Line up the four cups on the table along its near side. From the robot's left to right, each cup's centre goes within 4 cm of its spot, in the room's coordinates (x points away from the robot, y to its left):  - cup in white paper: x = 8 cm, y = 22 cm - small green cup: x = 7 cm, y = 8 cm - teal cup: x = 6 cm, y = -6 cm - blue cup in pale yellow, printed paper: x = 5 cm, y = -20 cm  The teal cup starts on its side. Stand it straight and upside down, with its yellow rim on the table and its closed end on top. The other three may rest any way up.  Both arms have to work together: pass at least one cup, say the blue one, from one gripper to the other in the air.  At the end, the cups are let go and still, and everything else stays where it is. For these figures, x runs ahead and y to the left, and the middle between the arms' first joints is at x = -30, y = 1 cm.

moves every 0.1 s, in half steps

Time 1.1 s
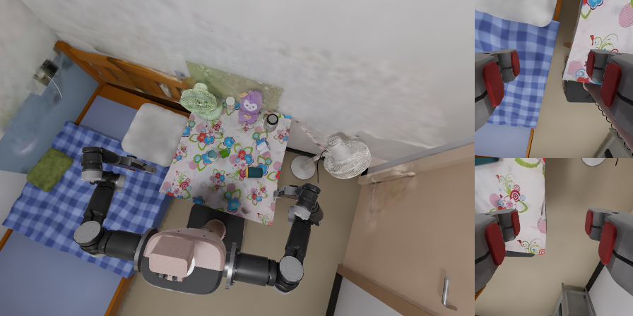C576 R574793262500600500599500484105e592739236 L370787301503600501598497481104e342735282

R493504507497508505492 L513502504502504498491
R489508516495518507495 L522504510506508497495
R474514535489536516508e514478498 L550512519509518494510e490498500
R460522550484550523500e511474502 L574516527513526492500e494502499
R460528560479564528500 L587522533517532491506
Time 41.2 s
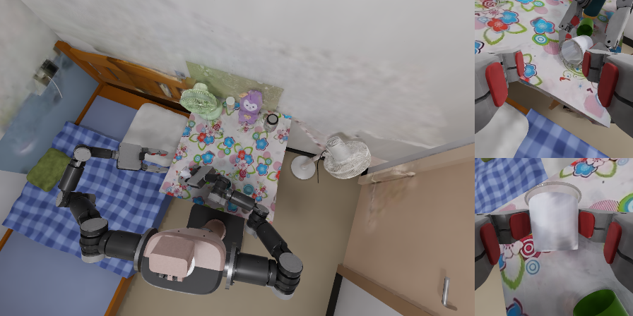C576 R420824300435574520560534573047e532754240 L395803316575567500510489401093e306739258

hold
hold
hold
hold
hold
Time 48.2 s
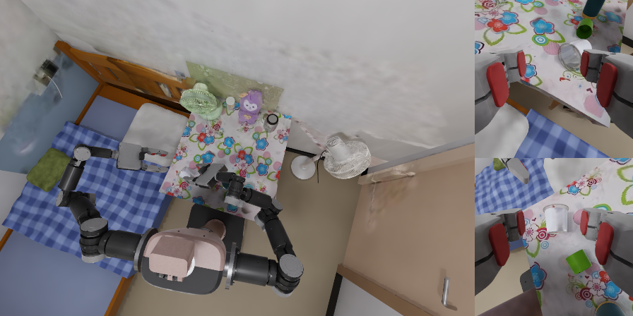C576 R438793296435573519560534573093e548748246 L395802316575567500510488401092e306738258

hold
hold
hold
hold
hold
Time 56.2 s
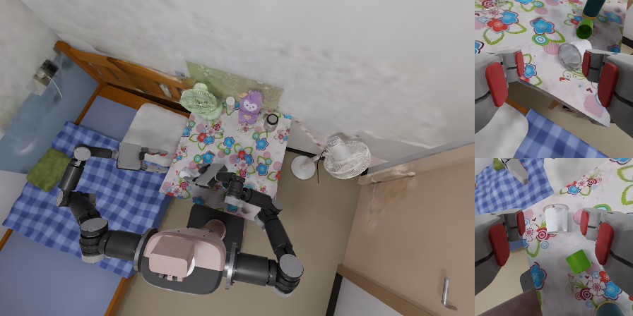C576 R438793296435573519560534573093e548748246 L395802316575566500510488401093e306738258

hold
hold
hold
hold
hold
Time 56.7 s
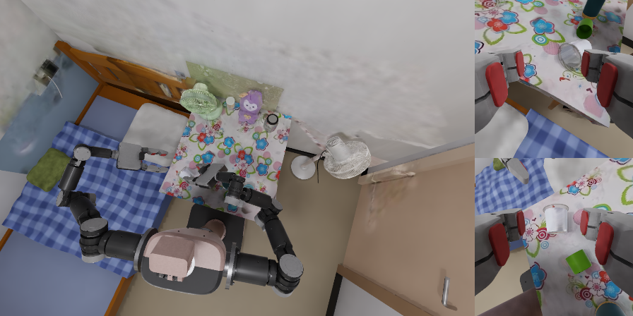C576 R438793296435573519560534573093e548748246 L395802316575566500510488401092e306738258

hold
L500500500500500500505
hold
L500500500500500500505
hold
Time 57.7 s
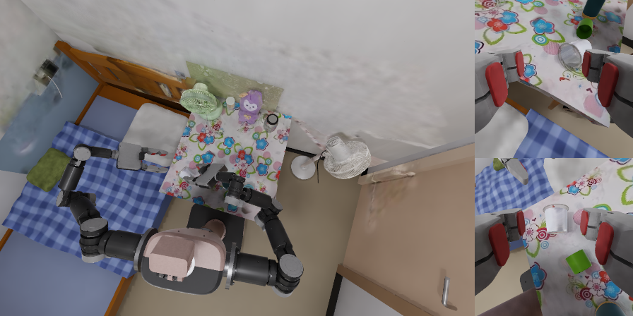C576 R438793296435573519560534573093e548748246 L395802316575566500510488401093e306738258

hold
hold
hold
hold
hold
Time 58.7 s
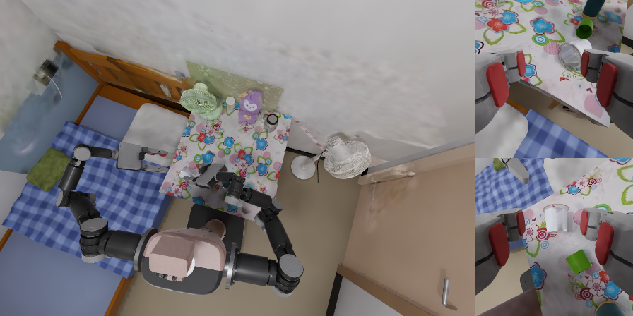C576 R438793296435573519560534573093e548748246 L395802316575566500510488401093e306738258

hold
hold
hold
hold
hold
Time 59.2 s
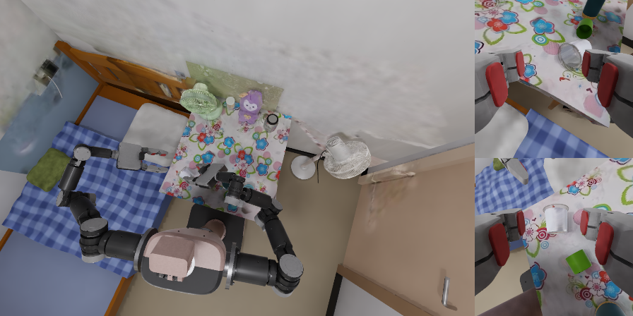C576 R438793296435573519560534573093e548748246 L395802316575567500510488401094e306738258

hold
hold
hold
hold
L500500500500500500505
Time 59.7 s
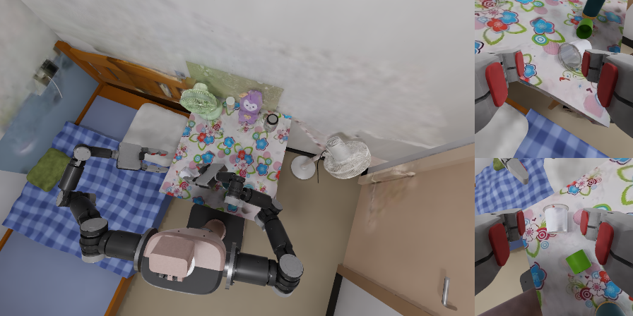C576 R438793296435573519560534573093e548748246 L395802316575567500510488401092e306738258

hold
L500500500500500500505
hold
hold
hold
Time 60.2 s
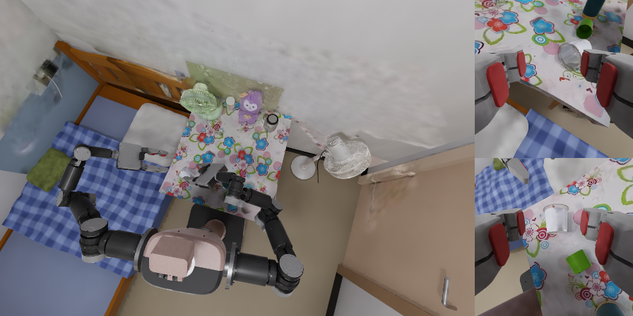C576 R438793296435573519560534573093e548748246 L395802316575567500510488401093e306738258

hold
hold
hold
hold
hold
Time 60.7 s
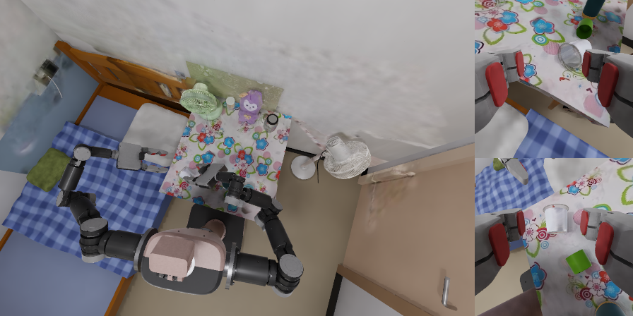C576 R438793296435573519560534573093e548748246 L395802316575567500510488401094e306738258

hold
hold
hold
hold
hold
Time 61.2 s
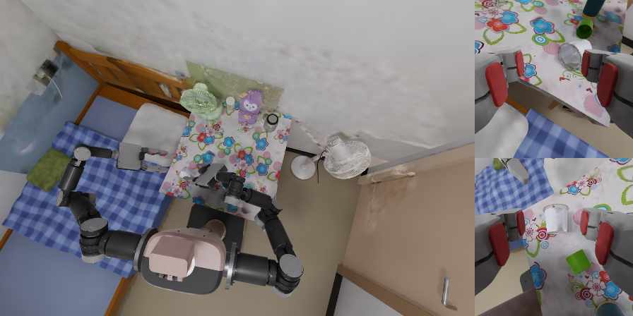C576 R438793296435573519560534573093e548748246 L395802316575567500510488401092e306738258

hold
L500500500500500500505
hold
L500500500500500500506
hold
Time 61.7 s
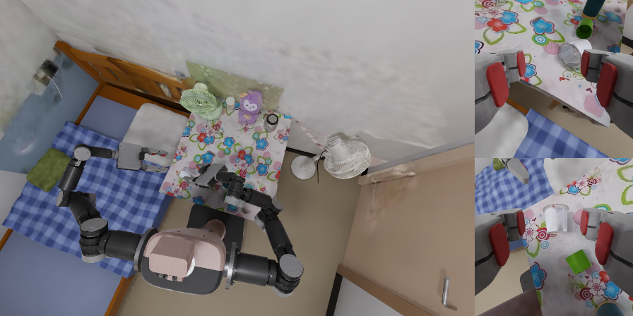C576 R438793296435573519560534573093e548748246 L395802316575567500510488401093e306738258

hold
hold
hold
hold
hold
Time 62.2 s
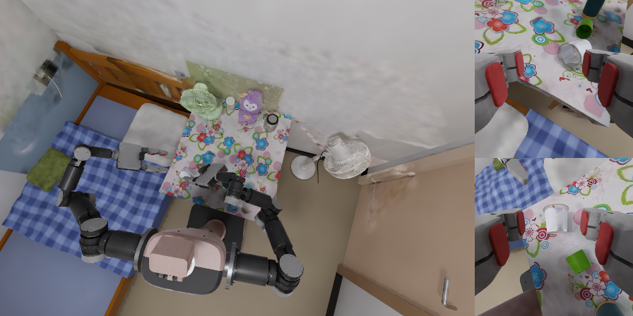C576 R438793296435573519560534573093e548748246 L395802316575567500510488401094e306738258

hold
hold
hold
hold
hold
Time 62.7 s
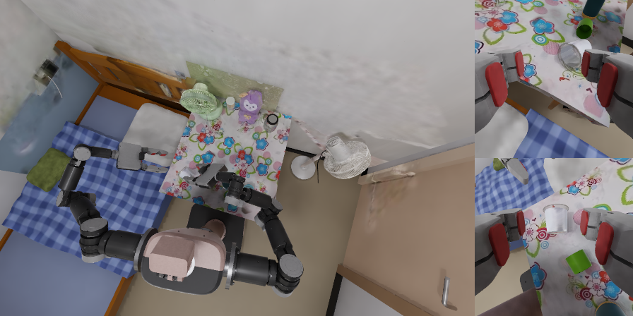C576 R438793296435573519560534573093e548748246 L395802316575567500510488401092e306738258

hold
L500500500500500500505
hold
L500500500500500500505
hold
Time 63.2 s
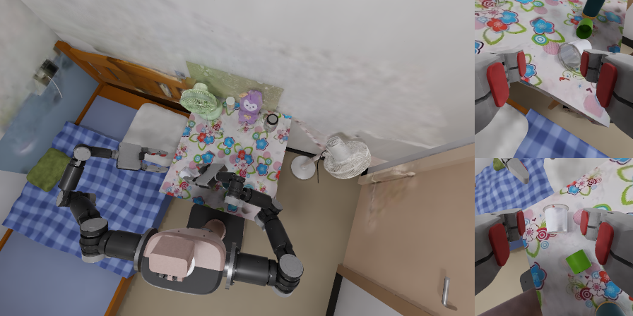C576 R438793296435573519560534573093e548748246 L395802316575567500510488401092e306738258

hold
hold
hold
hold
hold
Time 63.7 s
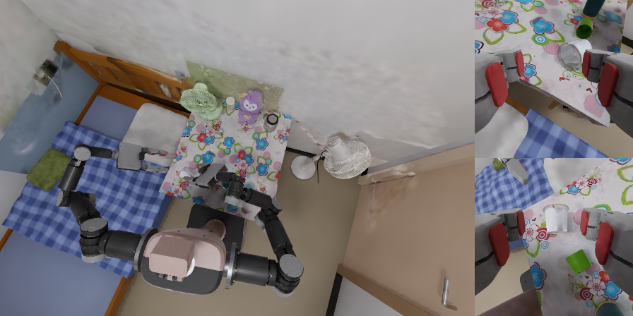C576 R438793296435573519560534573093e548748246 L395802316575567500510488401093e306738258

hold
hold
hold
hold
hold
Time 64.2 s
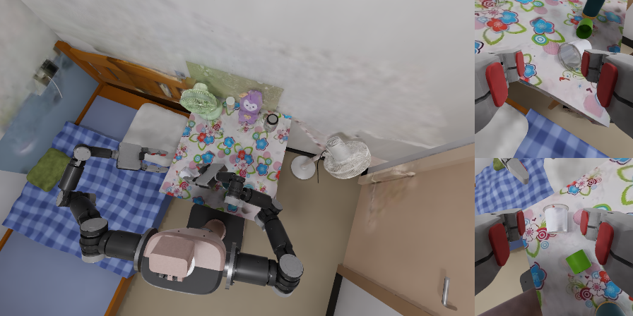C576 R438793296435573519560534573093e548748246 L395802316575567500510488401092e306738258

hold
L500500500500500500505
hold
hold
hold
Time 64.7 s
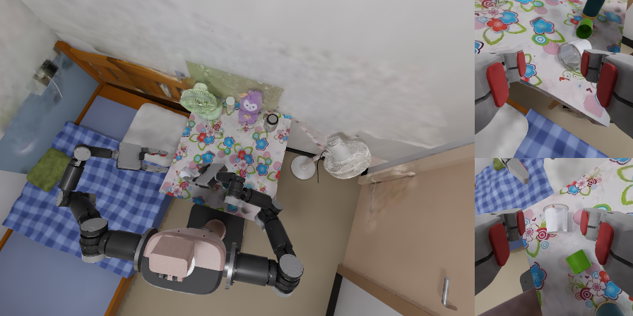C576 R438793296435573519560534573093e548748246 L395802316575567500510488401092e306738258

hold
hold
hold
hold
hold
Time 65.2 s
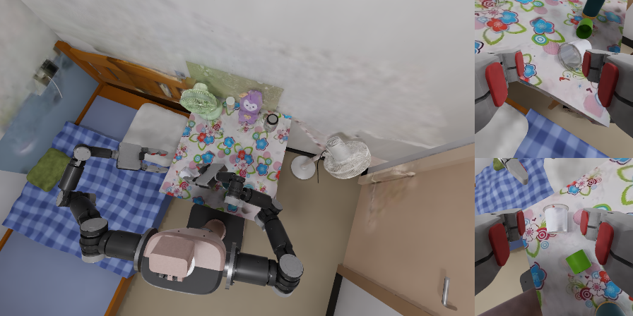C576 R438793296435573519560534573093e548748246 L395802316575567500510488401093e306738258

hold
hold
hold
hold
hold
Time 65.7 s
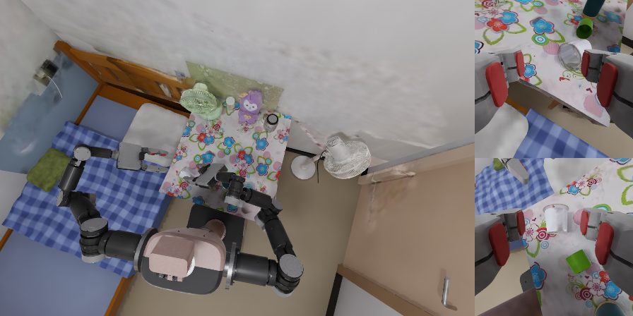C576 R438793296435573519560534573093e548748246 L395802316575567500510488401093e306738258

hold
hold
hold
L500500500500500500505
hold
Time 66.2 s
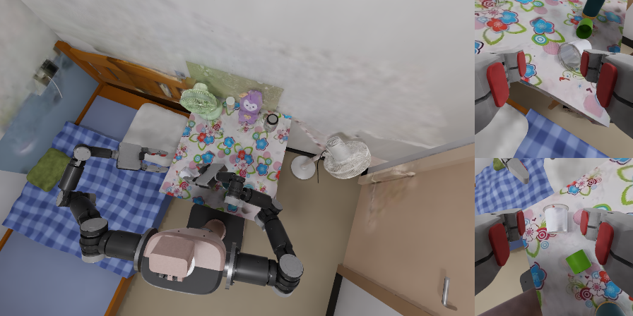C576 R438793296435573519560534573093e548748246 L395802316575567500510488401092e306738258

L500500500500500500505
hold
hold
hold
hold
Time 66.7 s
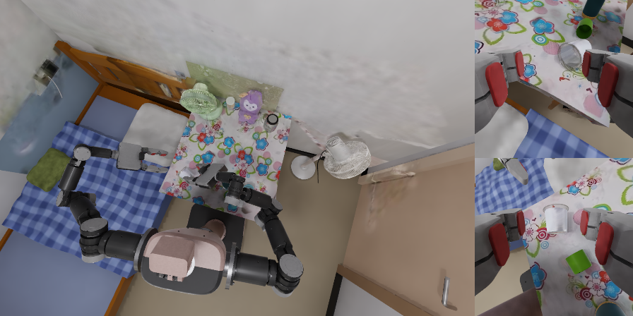C576 R438793296435573519560534573093e548748246 L395802316575567500510488401093e306738258

hold
hold
hold
hold
hold
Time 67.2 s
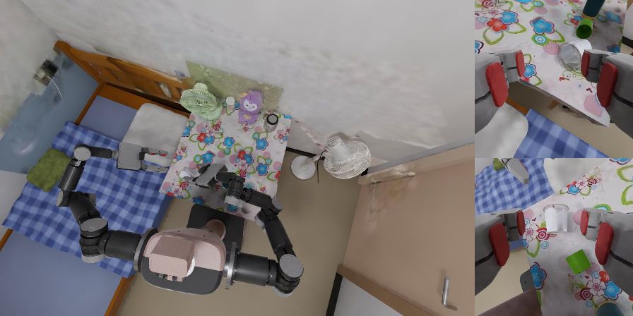C576 R438793296435573519560534573093e548748246 L395802316575567500510488401093e306738258

hold
hold
hold
hold
hold
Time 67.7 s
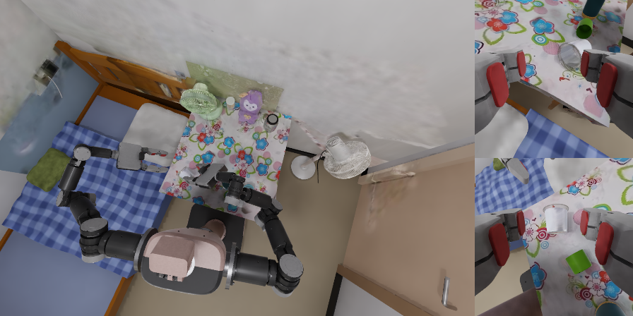C576 R438793296435573519560534573093e548748246 L395802316575567500510488401090e306738258

done
